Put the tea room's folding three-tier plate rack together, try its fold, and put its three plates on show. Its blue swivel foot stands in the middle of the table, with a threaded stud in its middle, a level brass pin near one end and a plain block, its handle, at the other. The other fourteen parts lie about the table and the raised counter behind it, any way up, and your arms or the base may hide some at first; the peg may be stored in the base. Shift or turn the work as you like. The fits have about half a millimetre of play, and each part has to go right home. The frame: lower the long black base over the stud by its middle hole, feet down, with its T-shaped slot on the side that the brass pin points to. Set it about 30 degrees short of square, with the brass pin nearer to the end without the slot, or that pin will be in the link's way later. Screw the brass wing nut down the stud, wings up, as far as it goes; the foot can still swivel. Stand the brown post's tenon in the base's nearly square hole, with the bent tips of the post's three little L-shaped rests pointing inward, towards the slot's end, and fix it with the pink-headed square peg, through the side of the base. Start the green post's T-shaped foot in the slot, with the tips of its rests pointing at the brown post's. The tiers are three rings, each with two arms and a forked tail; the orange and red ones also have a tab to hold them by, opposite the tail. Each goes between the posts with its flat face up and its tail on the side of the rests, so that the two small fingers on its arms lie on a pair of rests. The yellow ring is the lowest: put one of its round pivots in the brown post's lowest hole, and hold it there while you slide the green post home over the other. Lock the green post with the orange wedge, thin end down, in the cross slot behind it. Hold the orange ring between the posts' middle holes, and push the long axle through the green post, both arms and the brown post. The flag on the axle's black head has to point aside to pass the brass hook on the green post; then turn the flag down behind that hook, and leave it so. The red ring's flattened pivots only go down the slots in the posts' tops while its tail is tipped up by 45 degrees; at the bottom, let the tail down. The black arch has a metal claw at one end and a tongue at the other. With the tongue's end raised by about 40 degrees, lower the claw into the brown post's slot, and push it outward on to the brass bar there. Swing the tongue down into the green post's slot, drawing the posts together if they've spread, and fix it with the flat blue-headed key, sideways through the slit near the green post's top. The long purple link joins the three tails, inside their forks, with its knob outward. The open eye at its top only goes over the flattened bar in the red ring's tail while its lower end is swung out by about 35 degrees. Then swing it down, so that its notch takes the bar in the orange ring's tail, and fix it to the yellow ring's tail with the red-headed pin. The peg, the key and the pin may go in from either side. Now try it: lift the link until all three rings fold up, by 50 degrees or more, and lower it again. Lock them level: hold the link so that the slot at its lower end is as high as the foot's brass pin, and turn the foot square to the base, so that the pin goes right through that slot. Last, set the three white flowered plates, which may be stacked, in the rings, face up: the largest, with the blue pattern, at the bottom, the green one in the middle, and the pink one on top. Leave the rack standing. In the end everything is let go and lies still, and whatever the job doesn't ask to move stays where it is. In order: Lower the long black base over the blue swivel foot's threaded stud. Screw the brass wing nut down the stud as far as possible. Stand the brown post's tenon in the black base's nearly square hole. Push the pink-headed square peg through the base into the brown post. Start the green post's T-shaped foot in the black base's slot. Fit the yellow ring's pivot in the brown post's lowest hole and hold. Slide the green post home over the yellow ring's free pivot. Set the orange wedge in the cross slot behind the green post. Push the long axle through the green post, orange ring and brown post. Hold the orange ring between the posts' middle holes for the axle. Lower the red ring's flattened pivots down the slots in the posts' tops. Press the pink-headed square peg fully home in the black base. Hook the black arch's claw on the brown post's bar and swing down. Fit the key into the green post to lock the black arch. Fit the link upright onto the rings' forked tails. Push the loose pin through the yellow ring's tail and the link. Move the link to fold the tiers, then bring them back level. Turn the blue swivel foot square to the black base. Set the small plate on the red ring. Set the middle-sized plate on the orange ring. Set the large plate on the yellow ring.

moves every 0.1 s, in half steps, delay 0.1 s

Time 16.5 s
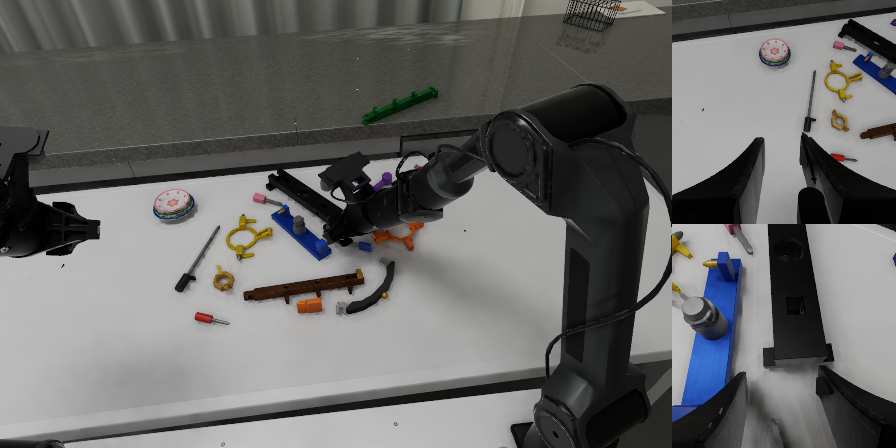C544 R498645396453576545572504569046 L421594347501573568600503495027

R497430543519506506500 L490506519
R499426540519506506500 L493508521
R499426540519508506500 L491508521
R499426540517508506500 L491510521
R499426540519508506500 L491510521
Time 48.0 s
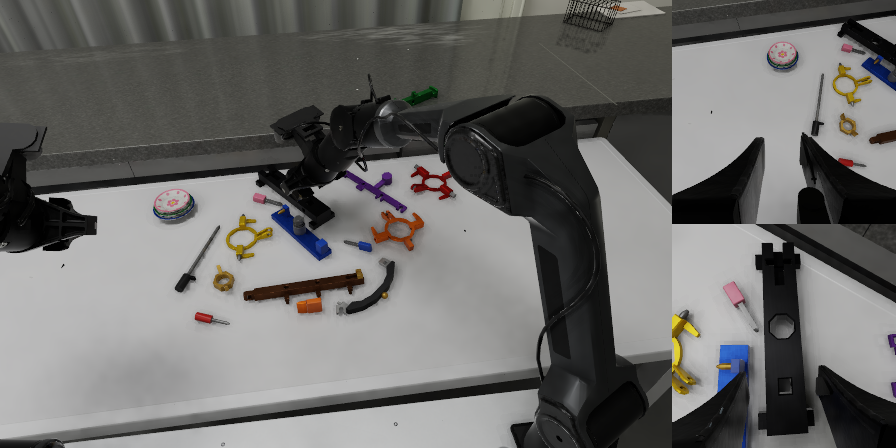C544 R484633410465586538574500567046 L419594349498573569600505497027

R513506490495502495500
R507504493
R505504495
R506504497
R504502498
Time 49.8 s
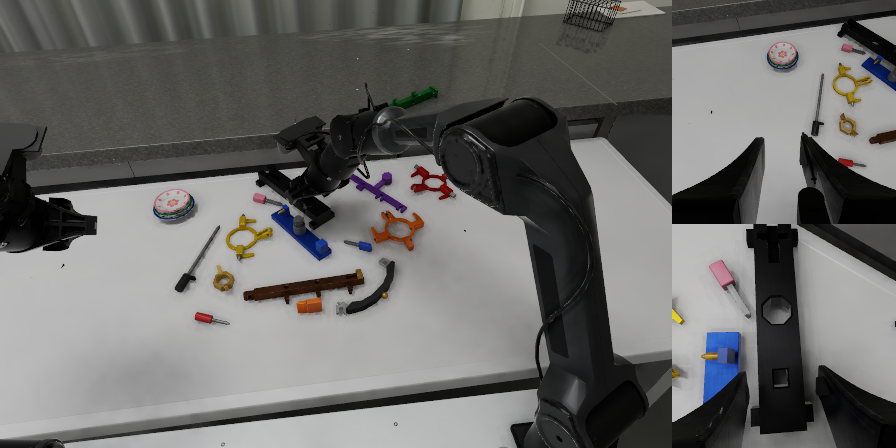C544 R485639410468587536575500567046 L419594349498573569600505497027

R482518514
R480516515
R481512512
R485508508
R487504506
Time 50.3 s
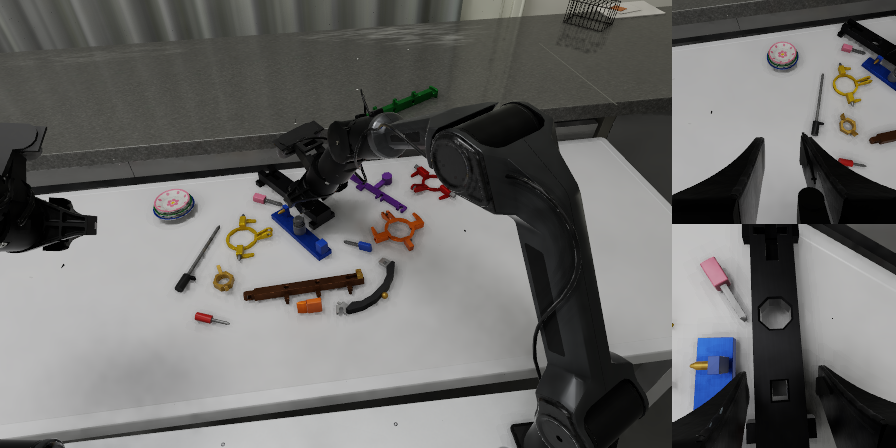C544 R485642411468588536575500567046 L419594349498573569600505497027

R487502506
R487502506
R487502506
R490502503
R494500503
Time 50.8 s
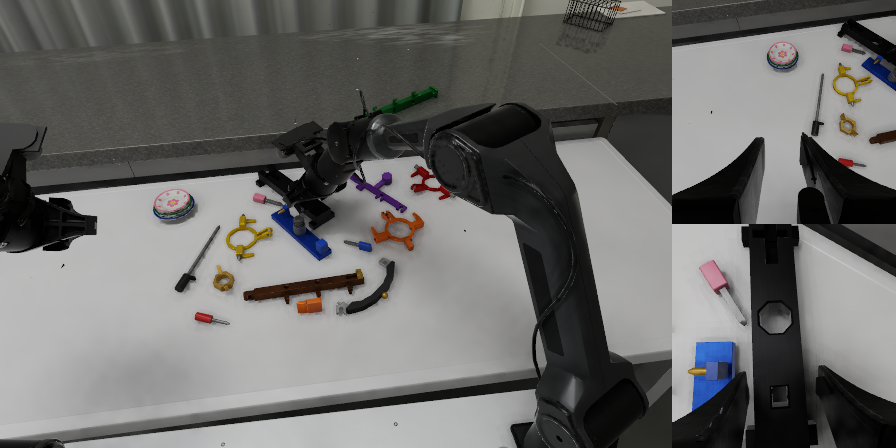C544 R484642412467587537575500567046 L419594349498573569600505497027

R494500501
hold
hold
hold
hold
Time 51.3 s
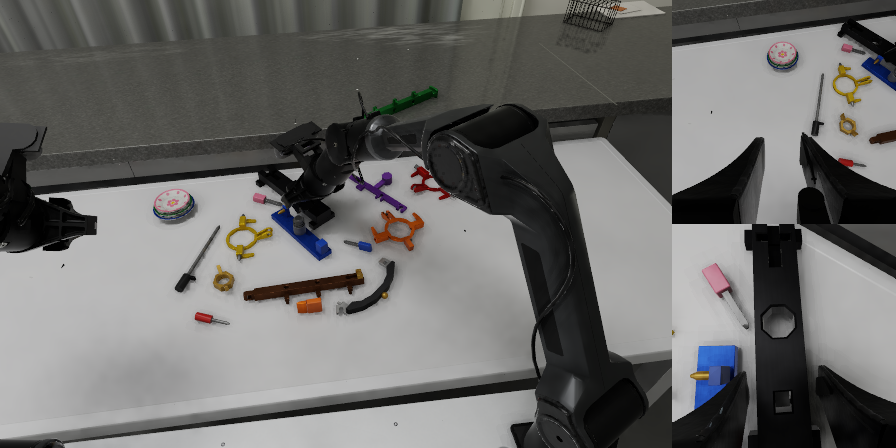C544 R483642412467587537574500567046 L419594349498573569600505497027

R500498500500500500460
R502498500500500500460
R502500500500502500468
R502500500500500500467
R502500500500500500467
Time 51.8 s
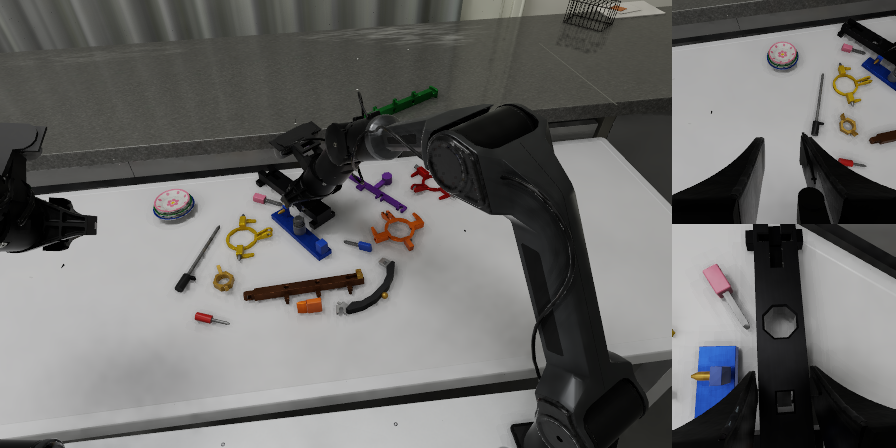C544 R483642412467587537574500567034 L419594349498573569600505497027

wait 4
R500482500 L530508500500510500521
R500466500 L558516498498520498521
R500460500 L566518499498522498510
R501438494502496498490 L570520499500524498500
R503418490504492499490 L578520498500526500500
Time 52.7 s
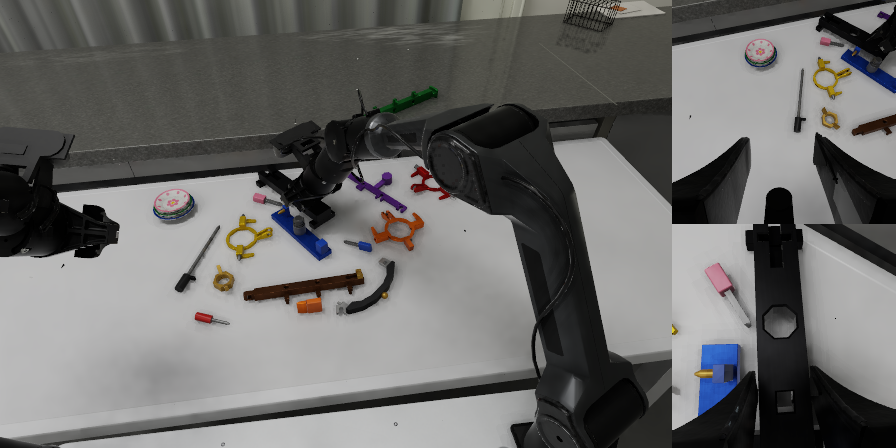C544 R483641411467588535574501567034 L428596348506574567599505486047

R501412492506492501490 L570518497502524500500
R500414484512484500490 L572516497504524499500
R502426469514474500490 L576514494508528501500
R504440465512472500490 L572512495508526501500
R506454455512470498490 L576508492512528500500
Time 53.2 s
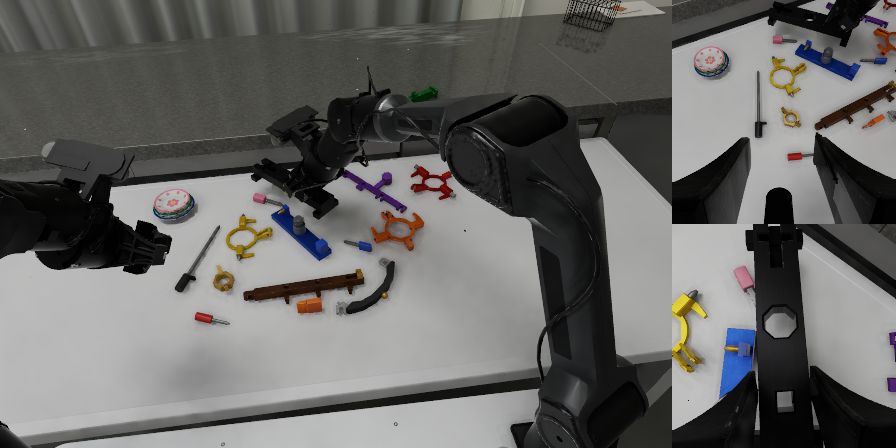C544 R484631406465588533565497576034 L445600347520572566594505466047

R507460449512468498490 L580506492514530498500
R506464457512474500490 L566504493512526498500
R508462453514470500490 L568502493516528498500
R509462448516466502490 L573500490520532497500
R512464438516460500490 L578496492524536497500
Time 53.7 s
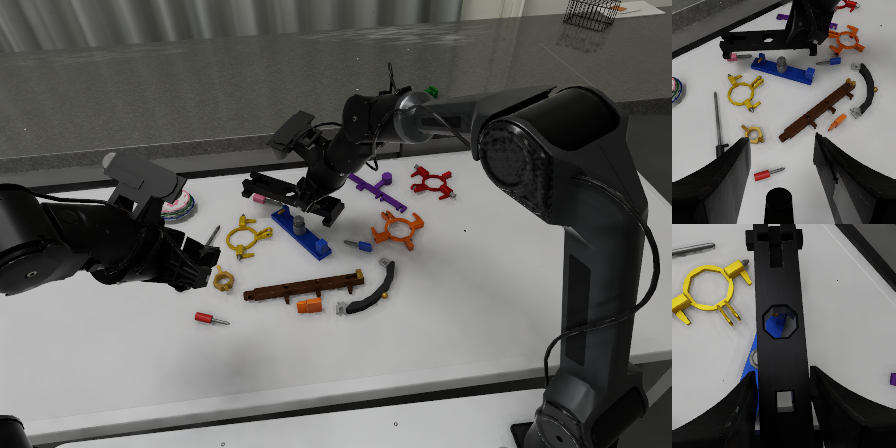C544 R487627395462588529547491588034 L458602345533568566586507450047

R514466436518460498490 L578492494528538494500
R516468435516460498490 L568492499530538496500
R516470433514460498490 L561490502530538496500
R513474430514460498490 L546490510532536498500
R512480424510458499490 L532490516532536500500
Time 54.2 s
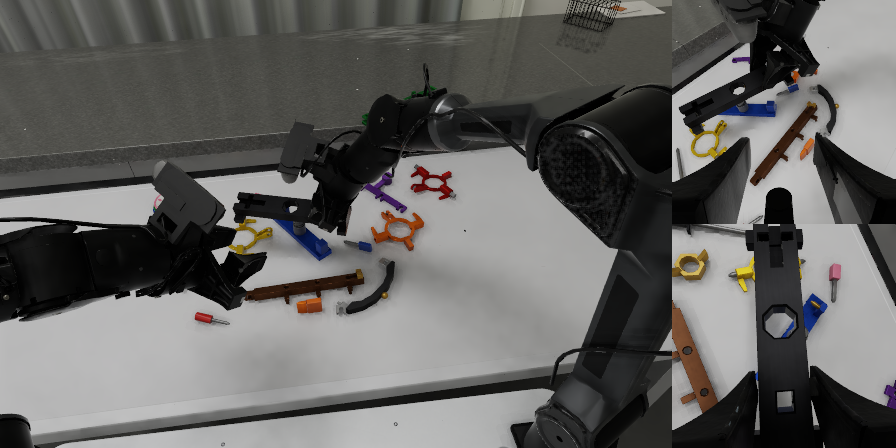C544 R490621382455585527518478596034 L473602345552554566571515431047

R512484422508458497490 L517498520533534504500
R512488418508458497490 L509504521531536506500
R510490422506460499490 L506514511525536507500
R507494429502464500490 L506518499517534508500
R504498437498470500490 L505518493511528507500
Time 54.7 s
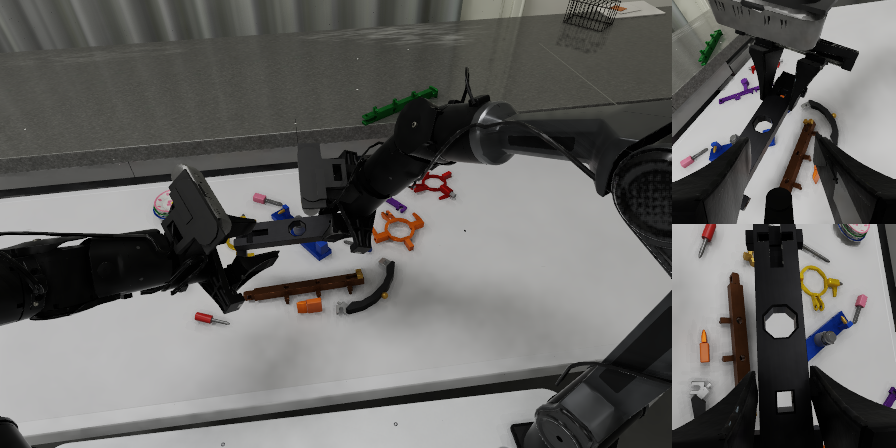C544 R494616368450583524488466593034 L476605349567544560551531420047

R501502447496476501490 L507518495506520503500
R498504454494482501490 L510516499504514501500
R497506460492484501490 L510514503504510499500
R495506464490488501490 L507508507502506498500
R495508464488488502490 L507504507501502496500
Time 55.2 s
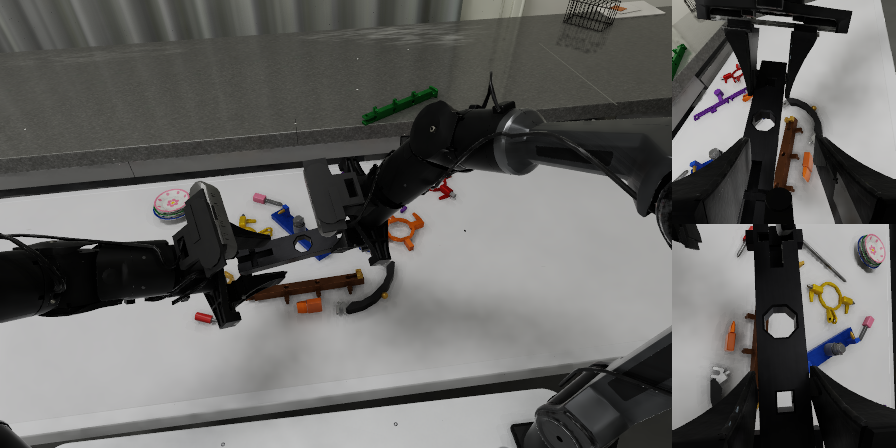C544 R496615361448583522474460588034 L479610347575545548534536413047

R493508465488490502490 L507504507501500496500
R493508465486490502490 L507504507501500496500
R494510467486490502490 L505500507501500496500
R492510471486494502490 L503494506
R491512477484496502490 L501490506499496494500
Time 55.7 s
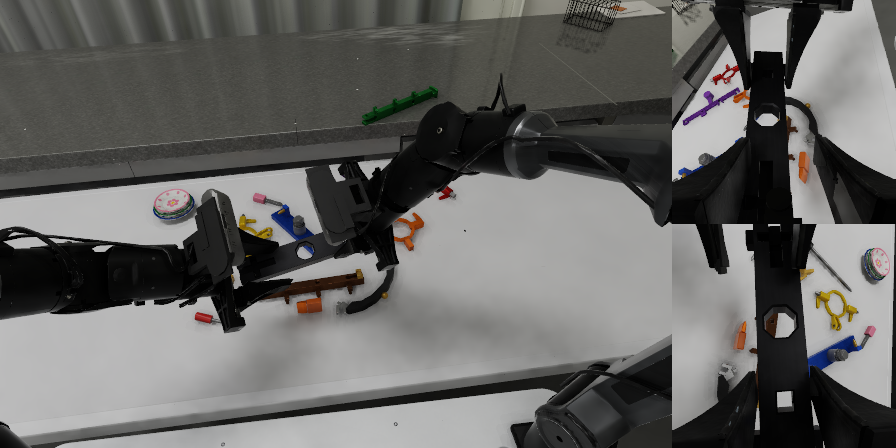C544 R497614358447582520468458585034 L481613347577546545529537412047

R491512479484498502490 L499488506499494494500
R489512481484498502490 L499486506499494494500
R489512481482500502490 L499486506501494494500
R492512485486500502490 L499486506501494494500
R495510491490500501490 L497488506501494494500
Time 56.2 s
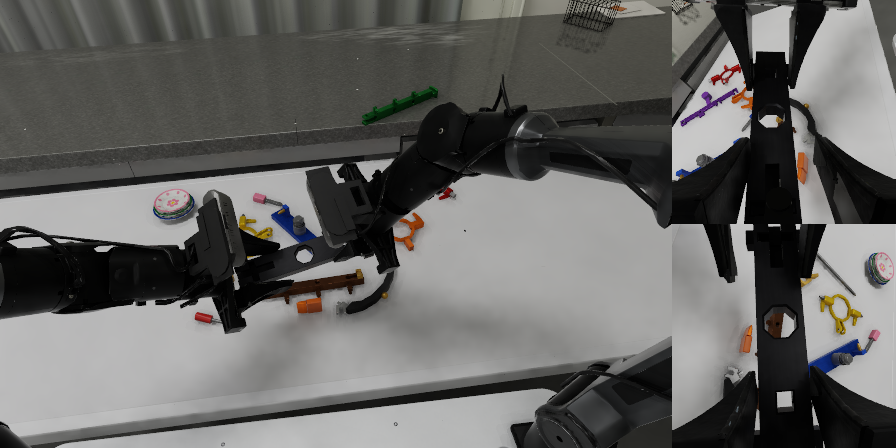C544 R496614356446582517467460586034 L481614347577546544530536412047

R495508495492500501490 L497490504
R498506498 L498492502
L498496500
hold
hold
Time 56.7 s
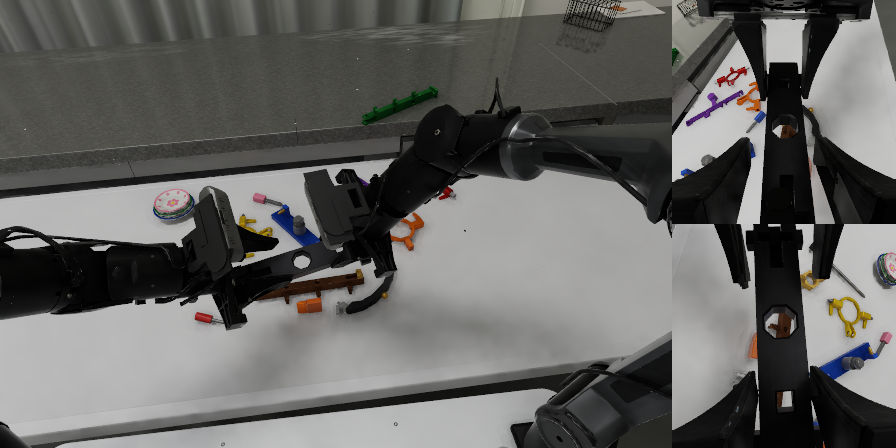C544 R496615355446583514467464588034 L481612348577544546532536412047

hold
hold
L515504504
L525508509
L530512512
L526510513
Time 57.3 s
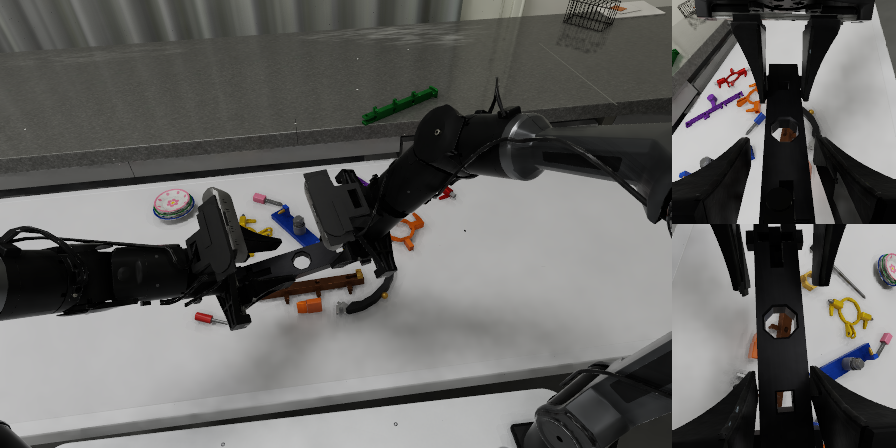C544 R496615355446583514467464587034 L482613348577544546533535412047

L522508511
L521506509
L521504509
L521504509500502500500
L521502509
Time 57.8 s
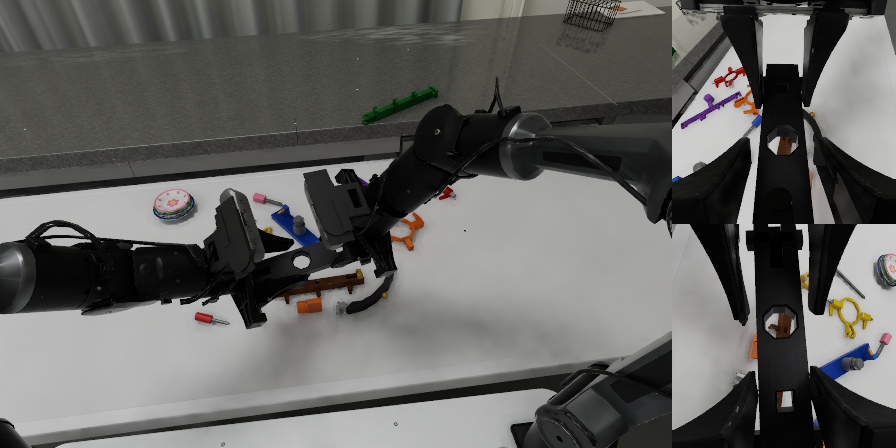C544 R496615355446583514467464587034 L486615350576544547534535413047

L519500508
L515496504
L512496500
L510496501
L510496501
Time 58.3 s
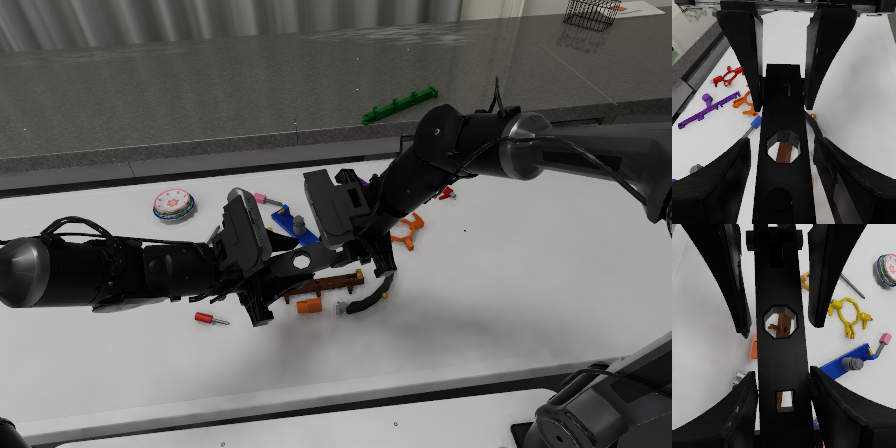C544 R496615355446583514467464587034 L487616351576545547534534412047

L510496499
L508494499
L504496499
hold
hold
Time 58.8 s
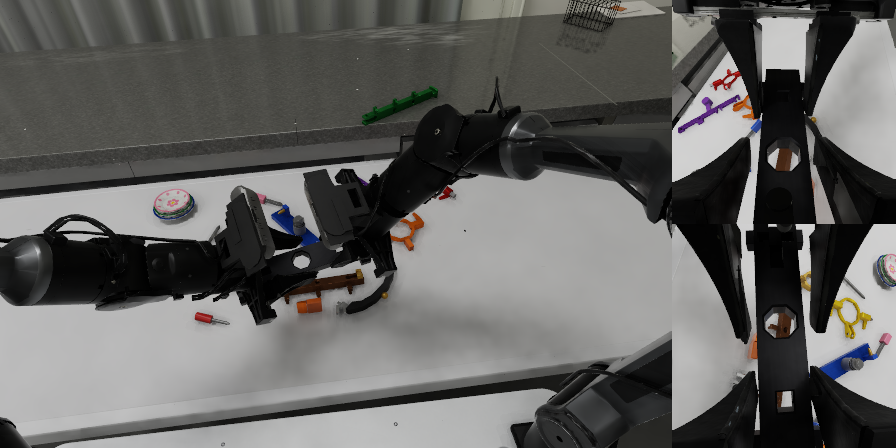C544 R496615355446583514467464587034 L488615352577544547533535412047

hold
L500500500500500500460
L500500500500500498460
L500500500500500498467
L502500498500500500466
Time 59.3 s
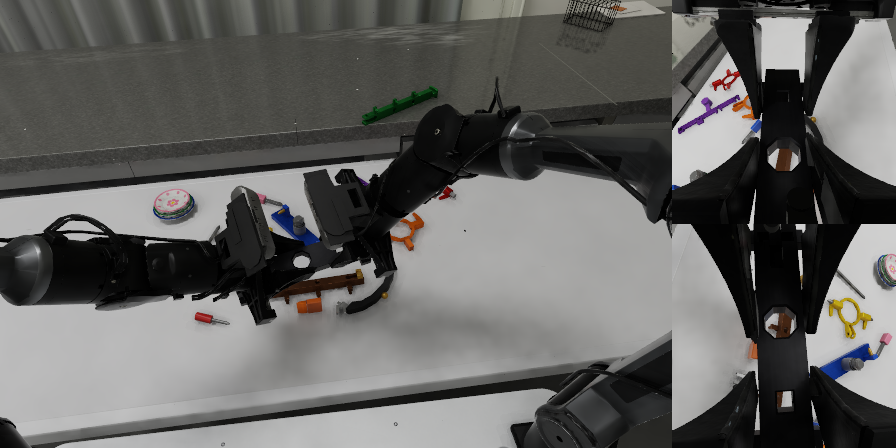C544 R496615355446583514467464587034 L488615352577544546533535412034

L502500500500500500466
hold
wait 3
R500500500500500500514
R500500500500500500512
R500500500500500500509
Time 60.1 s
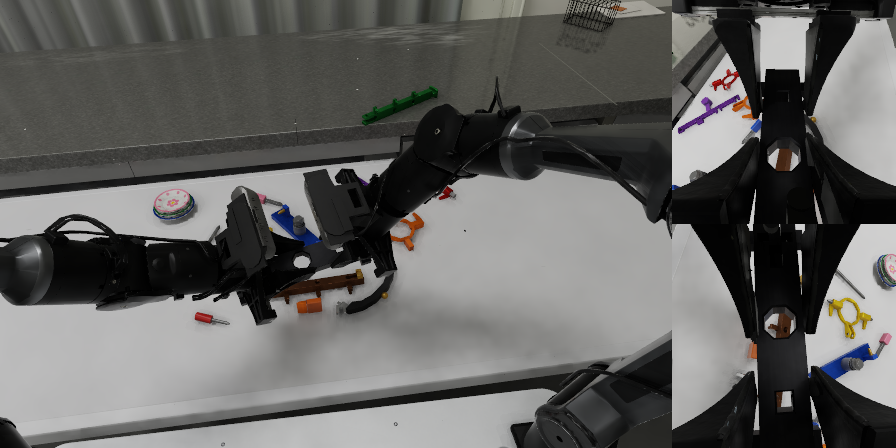C544 R495615355445583514467464587040 L488616352577545546533535412034

R504506498 L500492500
R504506498 L500490500
R504506498 L500490500
R504506498 L500492500
R504506498 L500492500
R512492496500502498500 L500492500
R522480497500504500500 L500492500
R540468499496518502500 L502494500
R553458501495528505500
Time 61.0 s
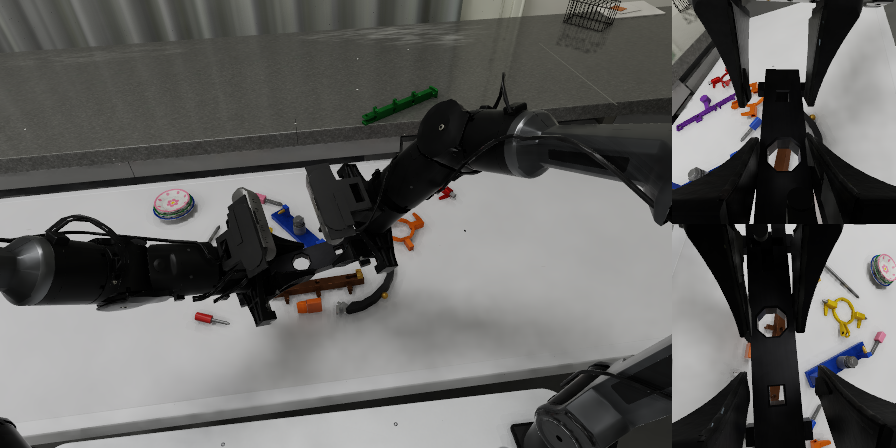C544 R497611355445582516471463588045 L488616351576545546533535412034

R557466503491538505500
R555478503489542507500
R551490503489544507500
R549496506489546509500
R546500510491546511500
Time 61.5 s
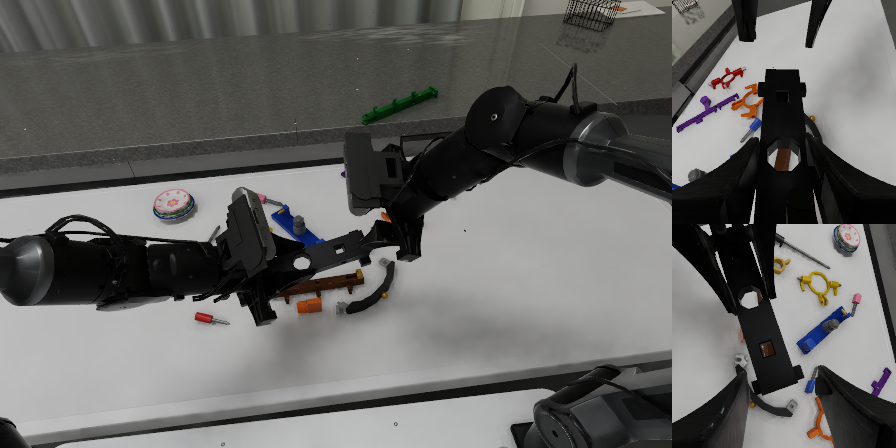C544 R508605356446580527499468595045 L488616351577545546533535412034

R544500516492548513500
R543500519494548513500
R543500519494548513500
R543498519493546511500 L498496531497488494490
R541498521493542511500 L498492561495476491490
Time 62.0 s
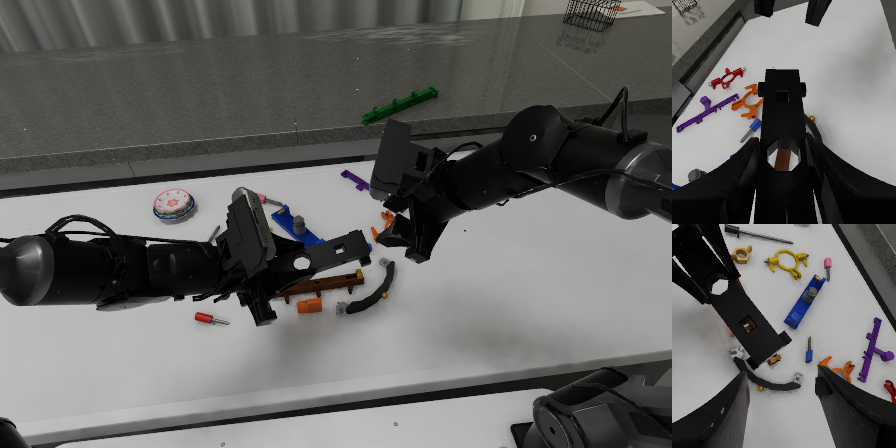C544 R516604357449577538532475592045 L488616352576544547533535412034

R535498520495534509500 L499492571495472491490
R535496520497534506500 L496494581493466491490
R539494519497538506500 L491498588491464491490
R535496520497534506500 L491502574491470493490
R539492521497536506500 L487504574489468491490
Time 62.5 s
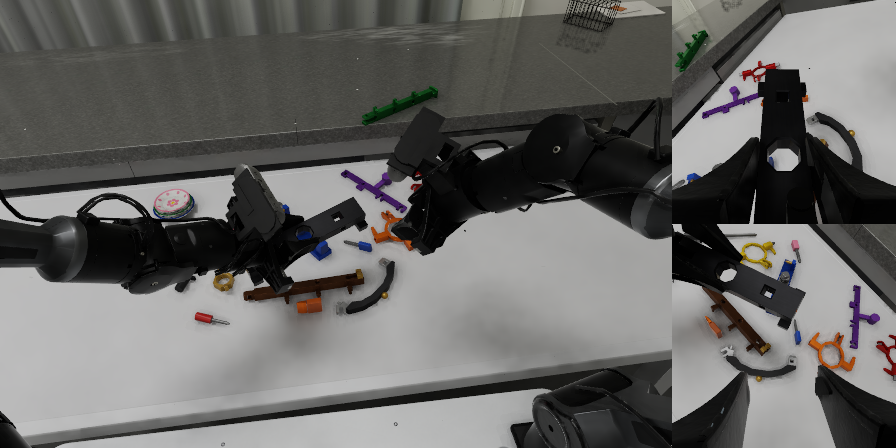C544 R521602358453576545552482584045 L488615365569542559552528419034

R541488523497538508500 L488504580489466489490
R535492522499532506500 L490502564491472491490
R539488521501534506500 L486504566491470491490
R545482522499540506500 L485508573489468489490
R539486521501532504500 L491504556493476491490
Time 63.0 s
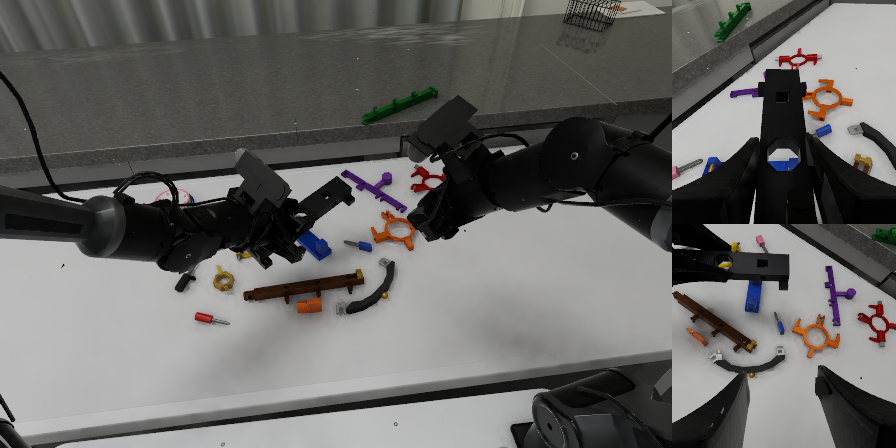C544 R528600359459575552570489570045 L486619379557544569570517431034

R543480523501534504500 L489508558491474489490
R546472526502536504500 L488512562489470489490
R538472525504530503500 L492504549493478491490
R538472525506530503500 L490506544493478491490
R538472525508528501500 L491506539493480491490
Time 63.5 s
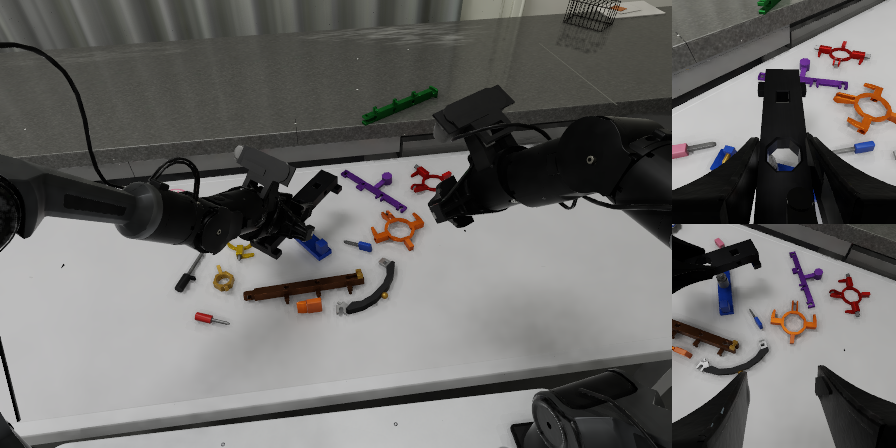C544 R535597360468576557585496553045 L483625390545549575584506446034

R540470525508528501500 L493506541493482491490
R534472526508522501500 L494500533495486493490
R531472524508520499500 L499498520499494496490
R529472524510518499500 L504494512
R527472525510516499500 L505494507
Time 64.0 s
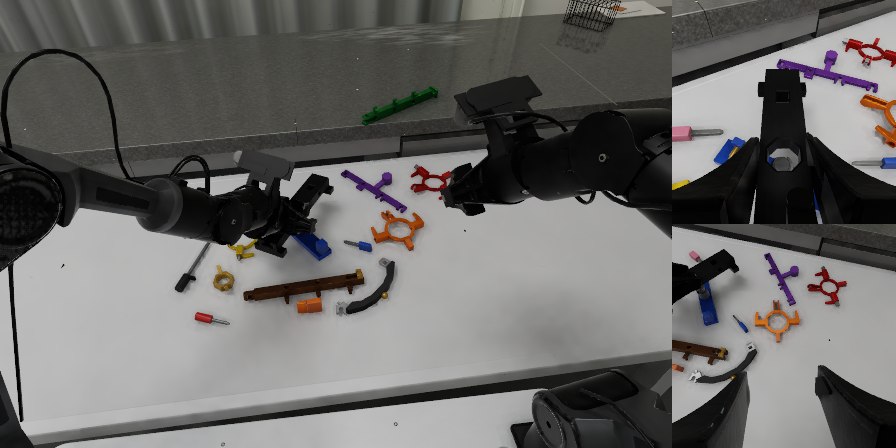C544 R540594360475575560592500539045 L481631395538553576590499456034

R525474525512516496500 L505488507508502497490
R525476525512514496500 L507484509510502497490
R525476525512514496500 L507486507510502497490
R523474525511512494500 L507488505508502499490
R519476524509510495500 L506484503508504499490
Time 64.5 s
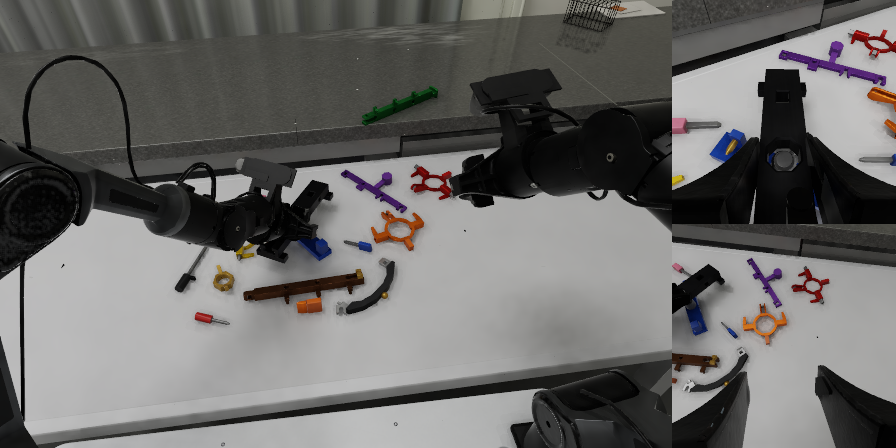C544 R543592361479575563595501530045 L481635396537554576590499457034

R515480524509506495500 L504478503508504499490
R511484523511502493500 L504478503508504499490
R509484523511500493500 L504478501506504499490
R509484523511500493500 L504478501506504499490
R509486523511500493500 L504478501506504499490
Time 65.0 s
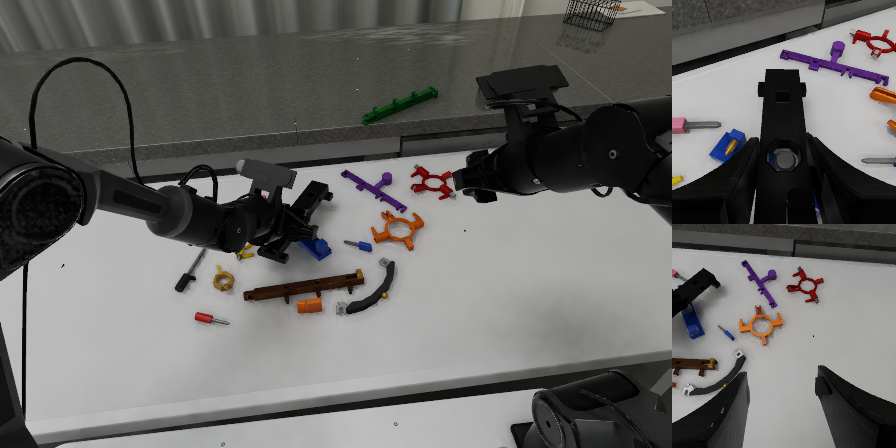C544 R544591361481575564596502527045 L481635396537553576590499457034

R509486521509502495500 L506478499506504499490
R506490517507502495500 L504480501506502497490
R504494512 L502484502
R501498506 L500490502
L500494500
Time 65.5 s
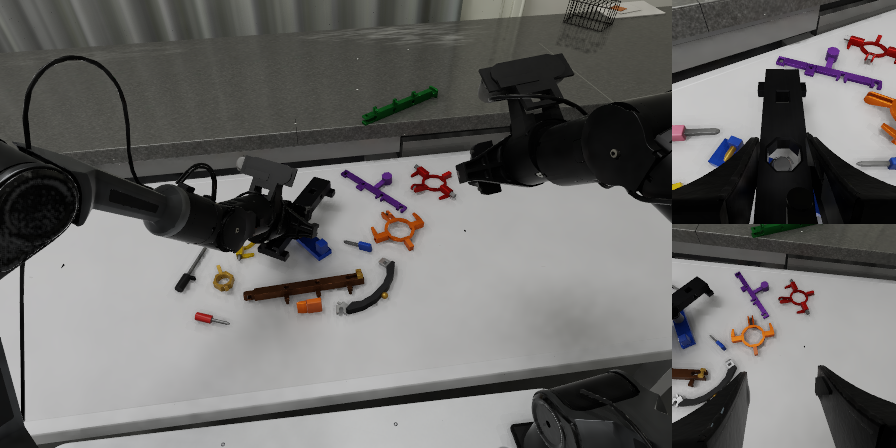C544 R546588363484572568596497526045 L482633396538551577590499456034

hold
hold
hold
hold
L500502500
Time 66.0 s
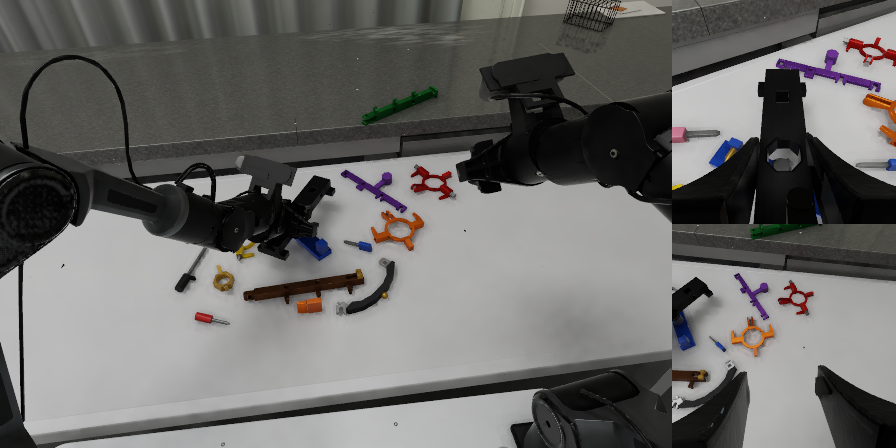C544 R546588363484571568597498526045 L482633396539551577590499456034

L500504500
L498506500
L498506500
L500508500
L498508500
L498510500
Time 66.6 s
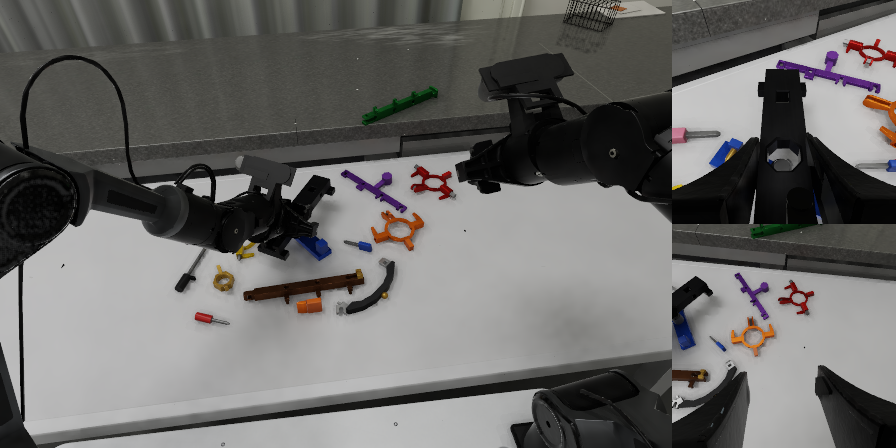C544 R546588364484572568597498526045 L482632396539550577590499456034

L498512498
L498512500
L500514500
L500516500
L500518500
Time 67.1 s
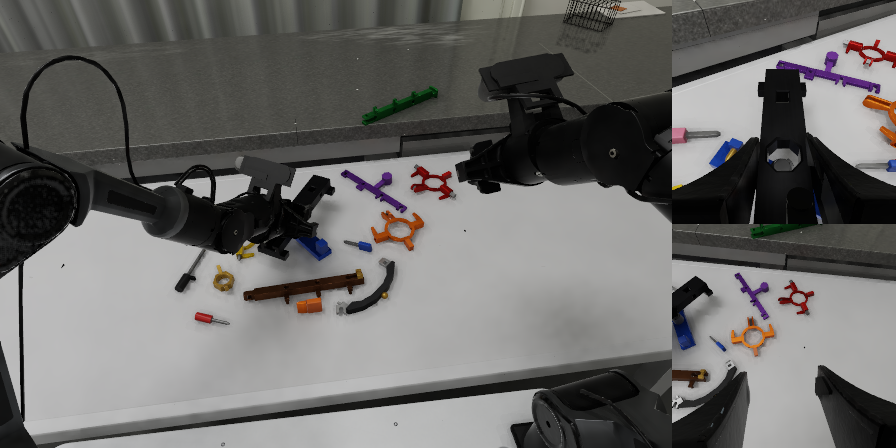C544 R546588364484572568597498526045 L482633396539550578590499456034

L500520500
L500524500
L500522498
L500518498
L500512498
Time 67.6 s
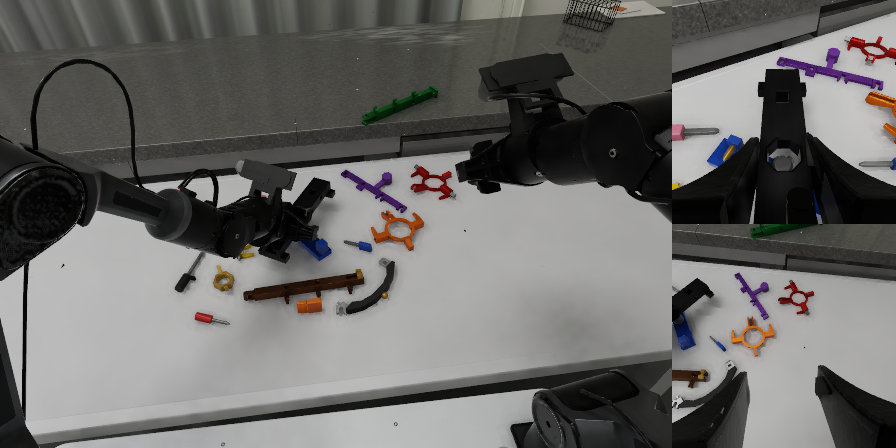C544 R546588364484572568597498526045 L482635396539550578590499456034

L500510500
L500510500
L500510500
L500506500
hold
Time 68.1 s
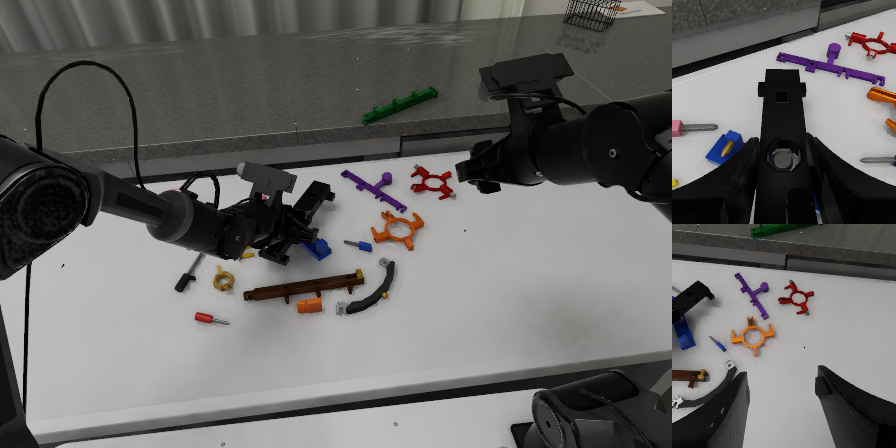C544 R546588364484572568597498526045 L482636396539551577590499456034

hold
hold
L500508500
L500516500
L500522500
L500518498
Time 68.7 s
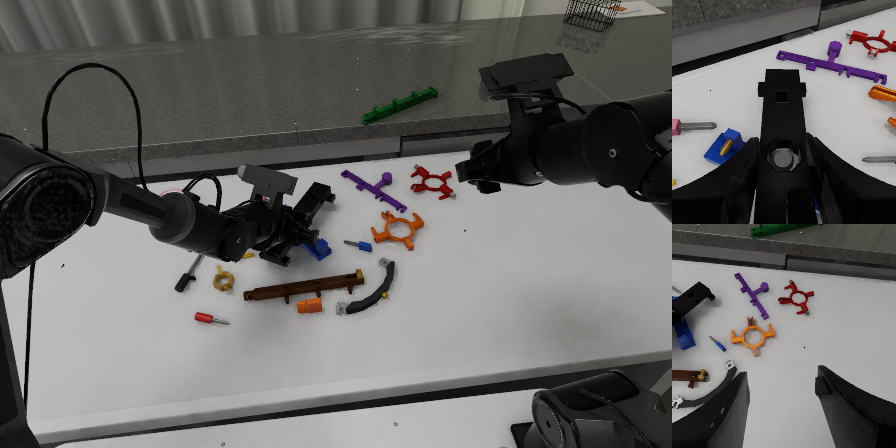C544 R546588364484572568597498526045 L482637396539550577590499456034

L500516498
L499520496
L499526496
L497530494
L497530492494500503490
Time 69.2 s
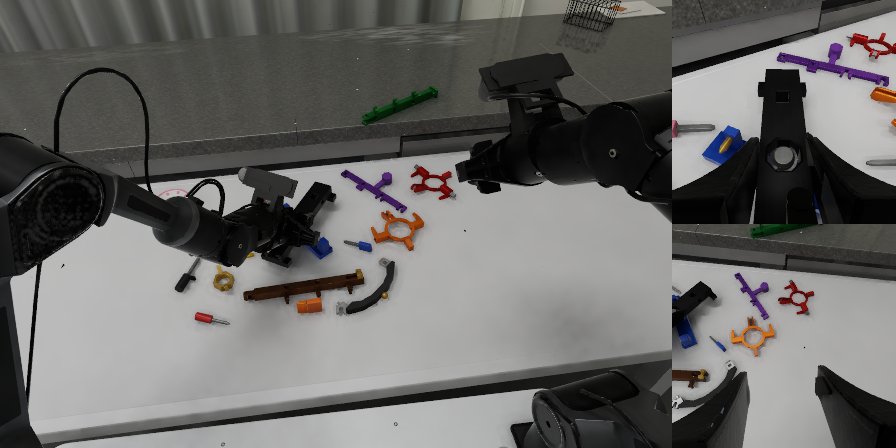C544 R546588364484572568597498526045 L482638397539548579590499456034

L497526492494500503490
L497514492
L497510494
L497508494
L497508494
L497508494
L497506494
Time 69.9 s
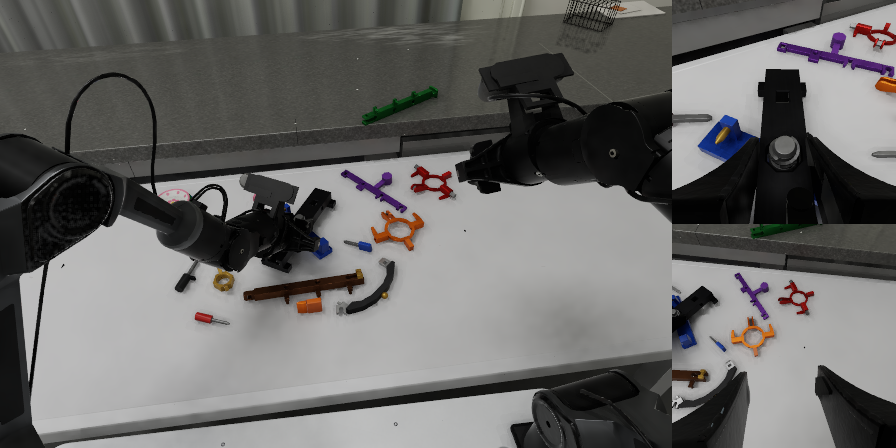C544 R546588364484572568597498526045 L482641397539549578590499456034

L498504496
hold
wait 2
L500502498498500500514
L500502498498500500512
L500502500498500500510
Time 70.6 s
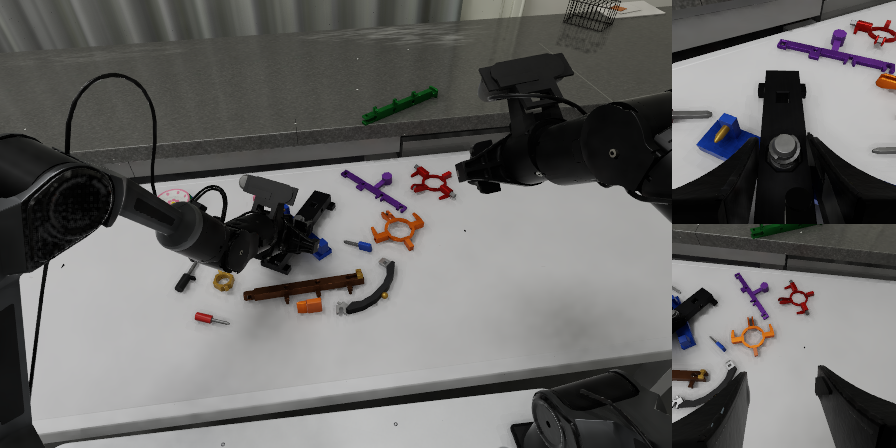C544 R546588364484572568597498526045 L482642396539550578590499456040

hold
L500504498
L500504498
L500504498
hold
L496496488
L491488479
L479478460
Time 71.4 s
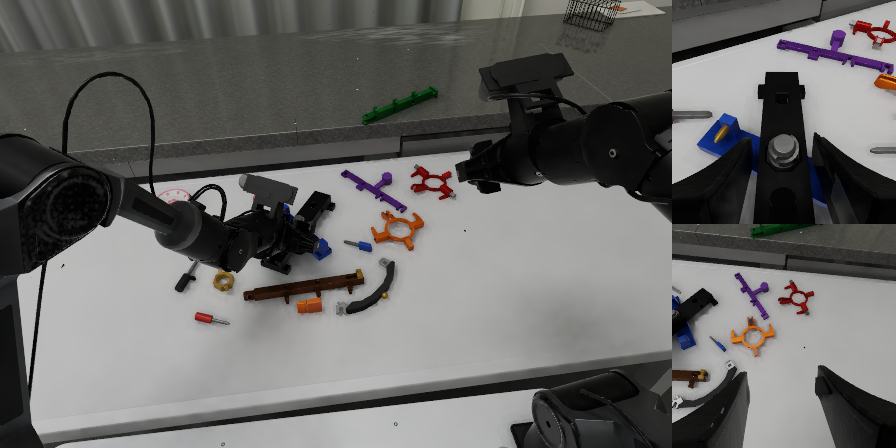C544 R546588364484572568597498526045 L482641396539550577590499456045

L467474448496498502500
L450470454486494502500
L435468466478490503500
L436478476474490503500
L430484473471488506500
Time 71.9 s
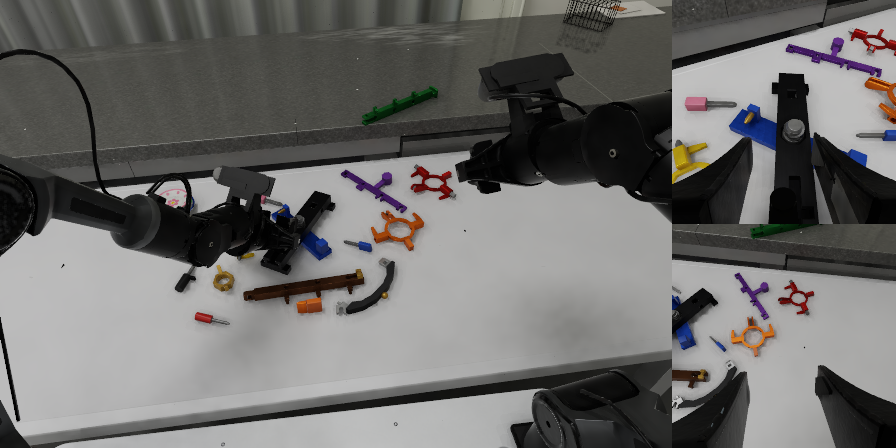C544 R546588364484572568597498526045 L474632389536554576591496459045

L427490467467486506500
L436492470469486506500
L443500461467486506500
L445508453461486509500
L454522441455484512500
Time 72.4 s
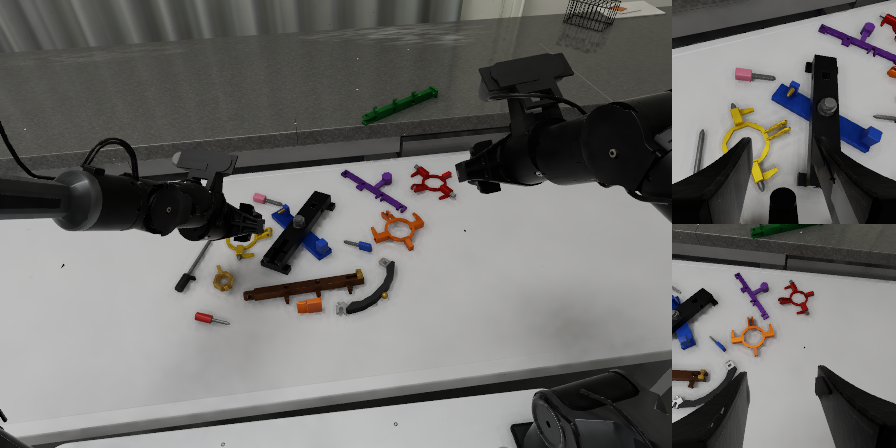C544 R546588364484572568597498526045 L460626383528568568595492469045

L461534434451484514500
L469546433454482516500
L476550437456484516500
L483546448464488515500
L484546458472492514500
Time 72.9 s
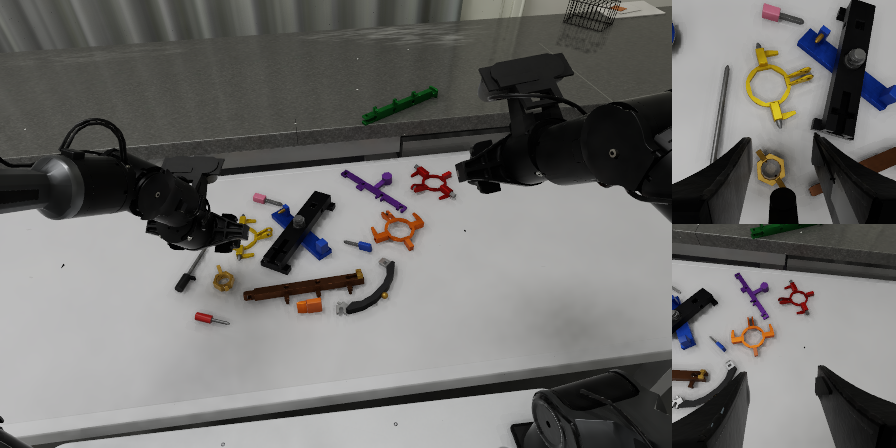C544 R546588364484572568597498526045 L454628372515585550598493484045

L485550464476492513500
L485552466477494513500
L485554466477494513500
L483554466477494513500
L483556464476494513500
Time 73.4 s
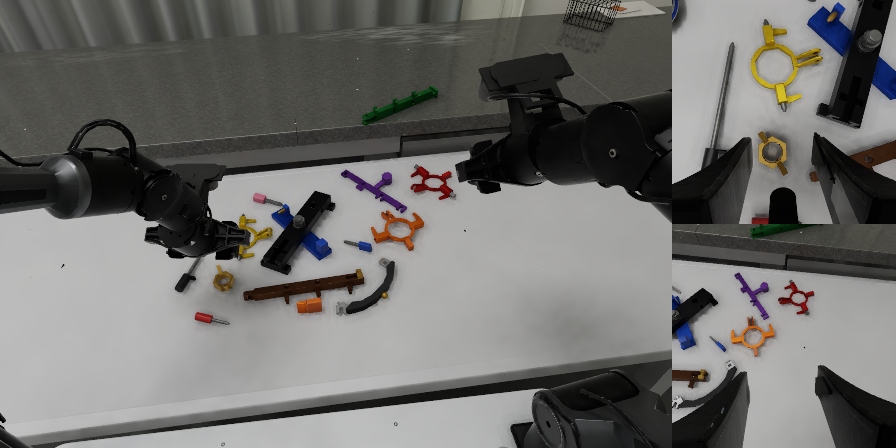C544 R546588364484572568597498526045 L453630370511588547599494488045

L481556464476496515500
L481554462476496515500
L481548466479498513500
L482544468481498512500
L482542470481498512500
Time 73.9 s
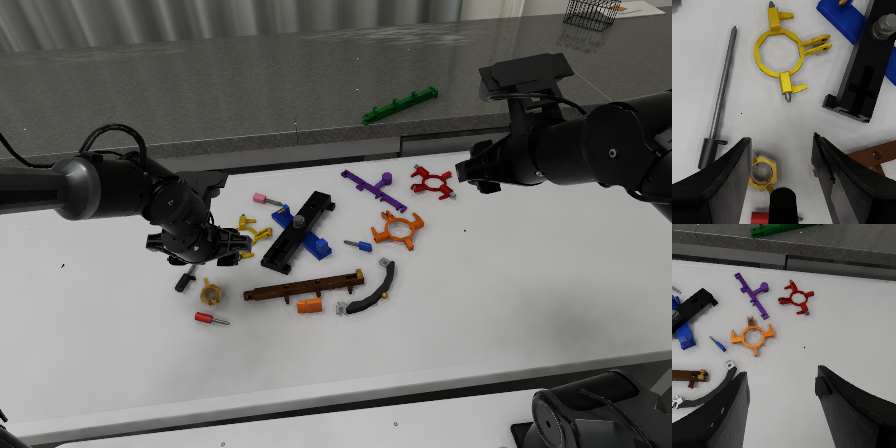C544 R546588364484572568597498526045 L453633368508590544599496491045

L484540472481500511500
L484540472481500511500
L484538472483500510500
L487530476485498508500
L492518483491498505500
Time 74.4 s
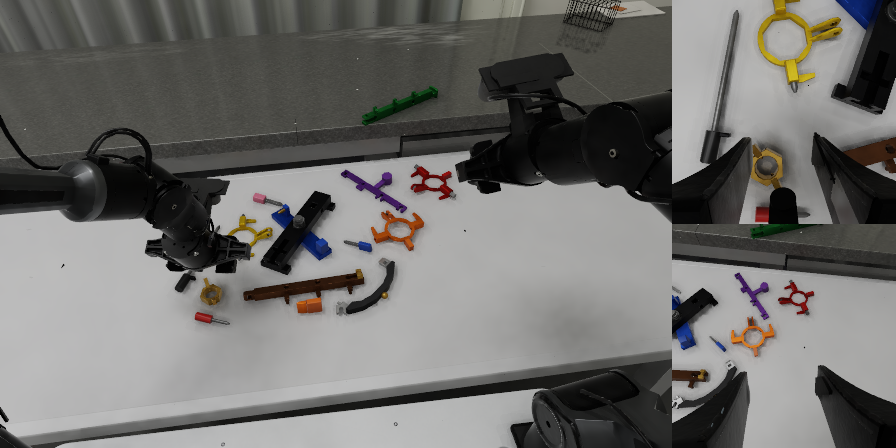C544 R546588364484572568597498526045 L451636366505592540600498491045

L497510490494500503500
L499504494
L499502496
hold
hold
